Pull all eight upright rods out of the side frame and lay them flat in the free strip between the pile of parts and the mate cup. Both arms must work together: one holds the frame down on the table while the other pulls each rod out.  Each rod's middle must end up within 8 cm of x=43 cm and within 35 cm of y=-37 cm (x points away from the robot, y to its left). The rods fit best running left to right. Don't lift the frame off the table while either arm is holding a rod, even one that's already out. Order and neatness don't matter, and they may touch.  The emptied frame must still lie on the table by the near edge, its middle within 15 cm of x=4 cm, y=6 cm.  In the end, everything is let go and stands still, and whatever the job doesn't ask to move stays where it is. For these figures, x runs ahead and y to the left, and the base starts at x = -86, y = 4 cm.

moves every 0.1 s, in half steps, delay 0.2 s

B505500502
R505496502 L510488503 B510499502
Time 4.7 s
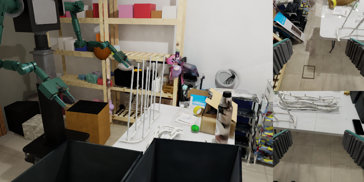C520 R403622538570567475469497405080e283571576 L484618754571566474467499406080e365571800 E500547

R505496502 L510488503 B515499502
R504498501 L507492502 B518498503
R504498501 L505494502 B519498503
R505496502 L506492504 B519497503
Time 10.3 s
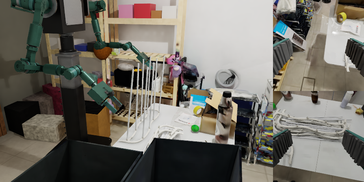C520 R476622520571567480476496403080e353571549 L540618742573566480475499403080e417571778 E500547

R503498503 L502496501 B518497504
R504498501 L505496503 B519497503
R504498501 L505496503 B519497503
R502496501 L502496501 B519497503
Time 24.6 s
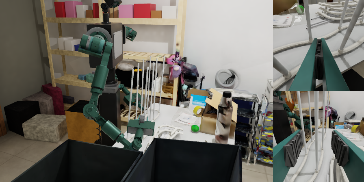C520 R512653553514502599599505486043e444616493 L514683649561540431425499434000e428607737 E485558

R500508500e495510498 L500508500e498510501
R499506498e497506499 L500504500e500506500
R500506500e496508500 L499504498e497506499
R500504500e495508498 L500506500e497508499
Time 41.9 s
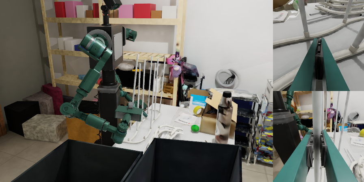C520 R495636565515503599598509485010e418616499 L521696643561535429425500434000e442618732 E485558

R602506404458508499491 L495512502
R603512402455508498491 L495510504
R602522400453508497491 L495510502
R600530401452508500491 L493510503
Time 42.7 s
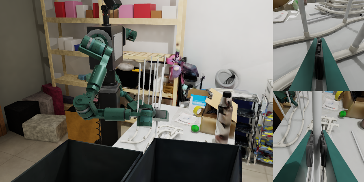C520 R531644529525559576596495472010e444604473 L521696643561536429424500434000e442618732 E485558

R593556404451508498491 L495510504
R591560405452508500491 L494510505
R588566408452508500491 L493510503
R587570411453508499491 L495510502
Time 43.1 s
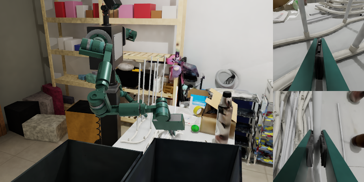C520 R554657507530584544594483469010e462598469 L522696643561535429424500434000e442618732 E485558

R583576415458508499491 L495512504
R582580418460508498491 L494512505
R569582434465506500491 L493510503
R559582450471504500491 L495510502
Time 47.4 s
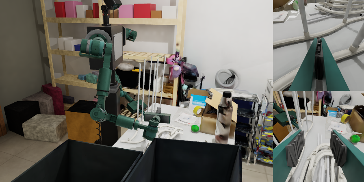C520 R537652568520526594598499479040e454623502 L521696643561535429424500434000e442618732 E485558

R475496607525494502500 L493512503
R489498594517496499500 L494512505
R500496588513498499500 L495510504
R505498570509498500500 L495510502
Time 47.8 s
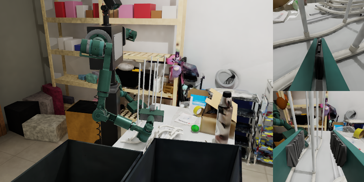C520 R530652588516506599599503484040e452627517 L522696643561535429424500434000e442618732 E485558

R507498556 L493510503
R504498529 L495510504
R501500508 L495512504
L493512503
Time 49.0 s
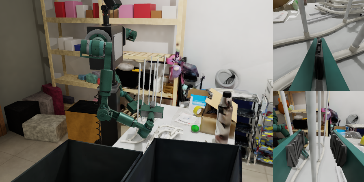C520 R531651605515499599599504485037e455628527 L522696643561536429424500435000e442618732 E485558

R498500501500500500475 L494512505
R500502500500500500484 L495510502
R500502500500500500491 L495510502
R500500500500500500491 L495512504
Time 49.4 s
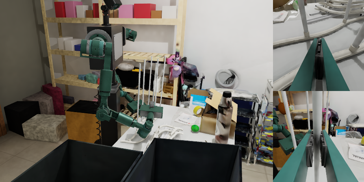C520 R530651605515499599599505485010e454629527 L522696643561535429424500435000e442618732 E485558

R500500500500500500491 L494512505
R500488500 L495510502
R502476499 L495510502
R502462499 L495510504
R502450499 L495510504
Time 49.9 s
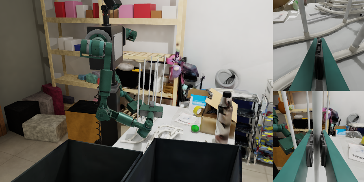C520 R530650605515500599599504485010e453629527 L522696643561535429424500434000e442618732 E485558

R501434497 L493510505
R501420497 L493510503
R504434498 L495510502
R502452499 L495512504
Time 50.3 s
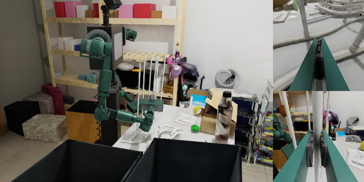C520 R530637605514499599599505486010e451629526 L522696642561536429424500435000e442618732 E485558

R500476500 L493512505
R500494500 L493510505
L495510504
L495512502
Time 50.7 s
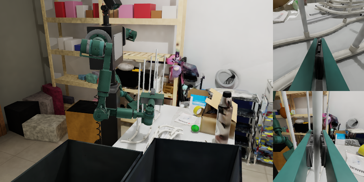C520 R530628605514499599599504486010e451628524 L522696642561535429424500434000e442618732 E485558

L493512503
L493510505
L495510504
L495512504
R512502477493502499491 L493512505
R523502457487504499491 L493510503
R540502423474506501491 L495510502
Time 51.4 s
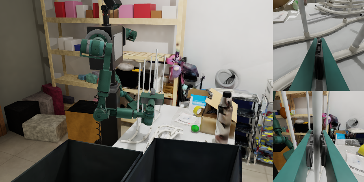C520 R531628604515500599599504485010e452628522 L522696642561535429424500434000e442618732 E485558

R555504397463506501491 L495510504
R564508382458508499491 L493510505
R563512380456508500491 L493512505
R561520381456508500491 L495512502
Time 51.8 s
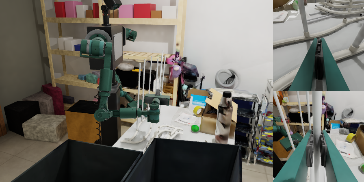C520 R540629587519520596598502480010e458624509 L522696642561536429424500435000e442618732 E485558

R560528379456508500491 L495512504
R558538378455508502491 L494510505
R557544381454510501491 L493510503
R553550382454510501491 L495510504
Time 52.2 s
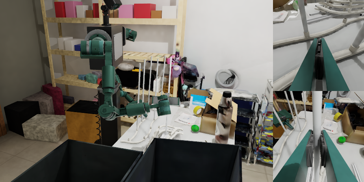C520 R553634562524550583597495475010e468615492 L522696642561535429424500434000e442618732 E485558

R549552384455508502491 L495510504
R547556383455508502491 L495512502
R546560386454510501491 L493512503
R543566389457508502491 L494510505
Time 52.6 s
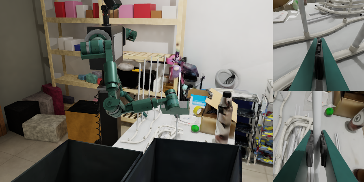C520 R562644540528572564595488472010e475606483 L522696642561536429424500435000e442618732 E485558

R543570389457508502491 L495510504
R537576392459508501491 L495510504
R534580395461508500491 L495510502
R532584400461508502491 L495510502
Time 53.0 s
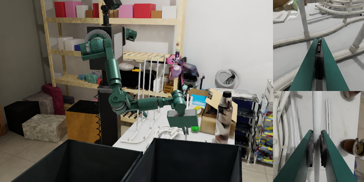C520 R572660513530590531593479471010e482601480 L522696642561536429424500435000e442618732 E485558

R530586406464508503491 L495510504
R528584424470506502491 L494512505
R526584445477504502491 L494512505
R520578467485502500491 L495510502
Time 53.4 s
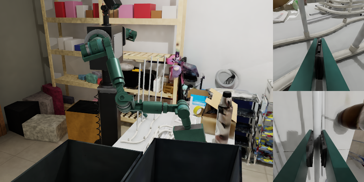C520 R579678491530595503592472472010e487601484 L522696642561536429424500435000e442618732 E485558

R516572482491502500491 L495510502
R512558492 L494512505
R511546500 L494512505
R507526501499500498514 L495512504
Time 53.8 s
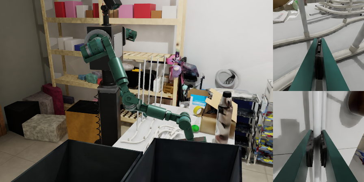C520 R583694484529595493592470474010e493603492 L522696643561535429424500435000e442618732 E485558

R503506503499500498511 L495510502
R500500500500500500506 L495510502
L494512505
L494510505
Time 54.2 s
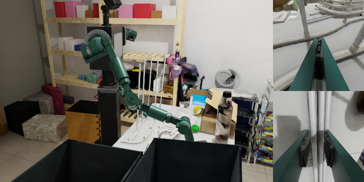C520 R584699484530595492592469474021e496603496 L522696643561535429424500435000e442618732 E485558

L495510502
L495510502
L495510504
L494512505
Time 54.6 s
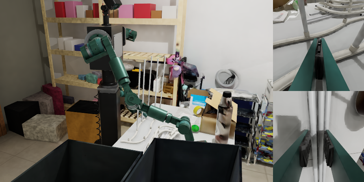C520 R584699484530595492592469474020e495603495 L522696643561535429424500435000e442618732 E485558

L493512503
L495510502
L495510504
L494512505
L493512503
L495510502
R495478502504500500500 L495510504
R491454504509498500500 L495512504
R478416510519496498504 L495510502
R465390520530496498500 L494510505
R444398542537494499506 L493512505
R429412567541492499500 L495512502
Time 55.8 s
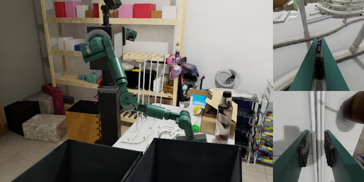C520 R581685488530595504592472473023e490602488 L522696643561535429424500434000e442618732 E485558

R418436582543492498506 L495510504
R411458594543494498505 L493510505
R409468600541494499506 L493512503
R409468601541492499500 L495512502
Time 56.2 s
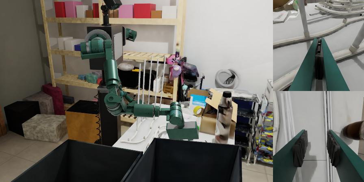C520 R570669500531590531593478470030e477601477 L522696643561535429424500434000e442618732 E485558

R410472603543492498500 L495510504
R408476604543492498500 L493510505
R408480604543494498505 L495510504
R408484604543494498505 L495512502
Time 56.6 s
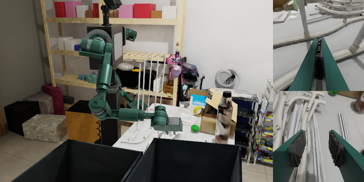C520 R549661524530573561594487470036e457607478 L522696642561535429424500434000e442618732 E485558

R409488606543494498500 L493512505
R409490606543494498500 L493510505
R409496606543494498500 L495510502
R409500606543492498500 L495510502
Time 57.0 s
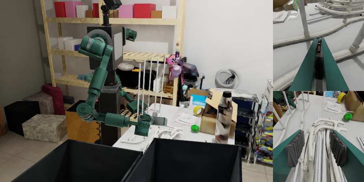C520 R530657546528549582596494472040e441615488 L522696642561535429424500434000e442618732 E485558

R414500606541494499500 L493512505
R417498605541494499500e453524591 L493512505
R437498605535494500500e471522587 L495510504
R460498603526496499500 L495510502
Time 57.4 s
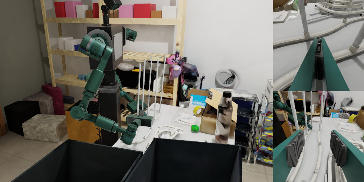C520 R511656569523521595597500476040e428621503 L522696642561535429424500434000e442618732 E485558

R482500593517498499500 L493512503
R497500587513498501500 L493512505
R507498569509498500500 L495510504
R509498555506500499500 L495510504
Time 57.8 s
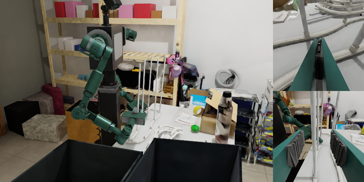C520 R503656587520505598598503480040e425625517 L522696642561535429424500434000e442618732 E485558

R506500528 L493510505
R501500508 L495510502
L495512502
L494512505
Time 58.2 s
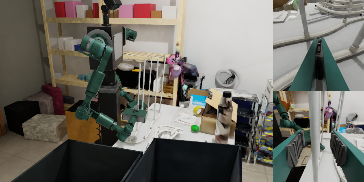C520 R505655599520500598598504480040e427626525 L522696642561536429424500435000e442618732 E485558

L494510505
L495510504
L495510502
L495510502
R495500504500500500481 L494512505
R492500506500500500481 L494512505
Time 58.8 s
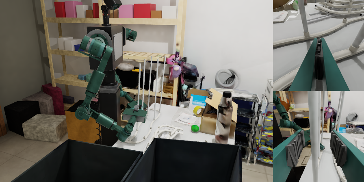C520 R505655599520500598598504480040e427626525 L522696642561536429424500435000e442618732 E485558

R495502504500500500467 L495510502
R498502501500500500475 L495510502
R500500500500500500484 L495510504
R500500500500500500491 L495510504
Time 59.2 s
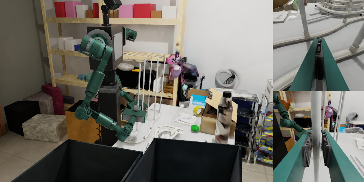C520 R504656599520500598598504480013e427626525 L522696642561535429424500435000e442618732 E485558

R500502500500500500491 L493512503
R500502500500500500491 L493512503
R500488500 L495510504
R500474500 L495510504
R500462500 L495510504
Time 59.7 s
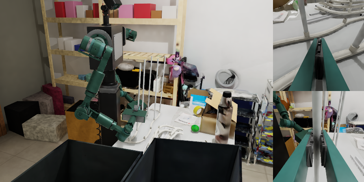C520 R504656599520500598598504480010e427626525 L522696642561535429424500434000e442618732 E485558

R500450500 L493510503
R500436500 L493512503
R503420501 L495512504
R502434499 L495510504
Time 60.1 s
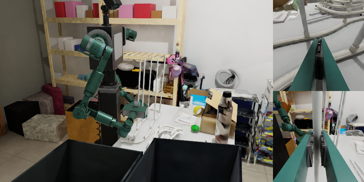C520 R504646600520500598598504480010e424625524 L522696642561536429424500434000e442618732 E485558

R502452499 L493510505
R500476500 L493512505
R500494500 L495512502
L495510502
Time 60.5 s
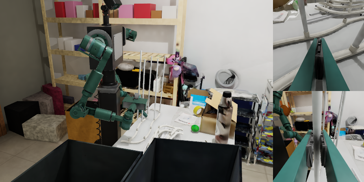C520 R505634600520500598598504480010e422624523 L522696642561536429424500435000e442618732 E485558

L495510504
L493510505
L493510503
L495510502
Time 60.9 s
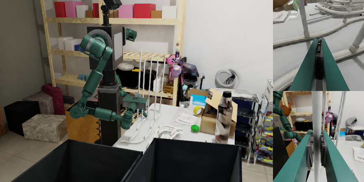C520 R505633600520500598598504480010e421624522 L522696642561535429424500435000e442618732 E485558

L495512504
R514500478494500501491 L493512505
R530500458487502501491 L493512505
R553498426478504501491 L495510504
R570498401472504501491 L495510502
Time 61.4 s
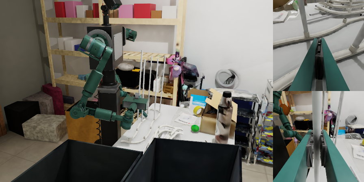C520 R507634597520503598598504480010e423624519 L522696642561535429424500435000e442618732 E485558

R579500388468504501491 L493512503
R580504385466504502491 L494510505
R578514384461504502491 L495510504
R578522384459506501491 L495512502
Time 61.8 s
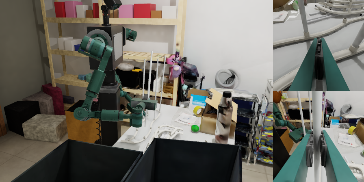C520 R519633579523520595597503476010e433623505 L522696642561535429424500435000e442618732 E485558

R578530384457506502491 L495512502
R575536383453506503491 L495510504
R573540384451508504491 L494510505
R571544383453508503491 L493510503
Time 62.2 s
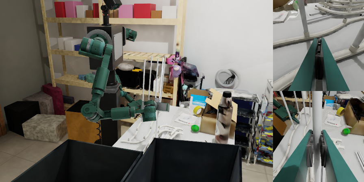C520 R538639552526551582596496472010e450614486 L522696642561535429424500434000e442618732 E485558

R567552385453506503491 L495510502
R566556388453506503491 L495510504
R565558390453506503491 L494512505
R562564389453506503491 L493512503
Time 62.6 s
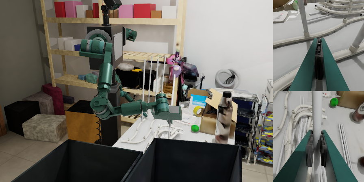C520 R552650527528577557595488470010e464605476 L522696642561536429424500435000e442618732 E485558

R559570393457506502491 L495510502
R557574396458506503491 L495510504
R554578399458506503491 L494512505
R554580404460506503491 L493512503
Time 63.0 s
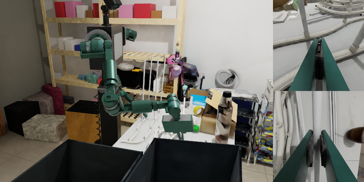C520 R565664503527592527594481471010e475600476 L522696642561536429424500435000e442618732 E485558

R545584423468506501491 L495510502
R539582441475504502491 L495510504
R527580462484502503491 L495510504
R523574479489502500491 L493512503
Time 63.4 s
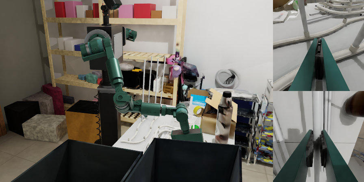C520 R575682484526597500593475473010e486601483 L522696642561535429424500435000e442618732 E485558

R516562491 L493512503
R513550499 L495510504
R507526501499500498514 L495510504
R502506504500500500511 L493512503
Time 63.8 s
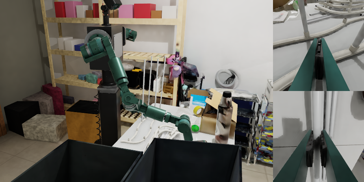C520 R579697479525597493593474474010e493602491 L522696642561535429424500435000e442618732 E485558

R498500501500500500506 L493512503
L495510504
L495510504
L493512503
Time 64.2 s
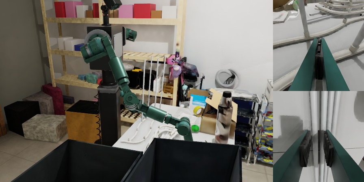C520 R579699480525596493593474474020e495602493 L522696642561535429424500435000e442618732 E485558

L493512503
L495510504
L495510504
L493510503
L493510503
L495512504
L495512504
L493510503
L493510503
R495476502506500499500 L495512504
R491448504511498500500 L495512504
R480410513521496497504 L493510503
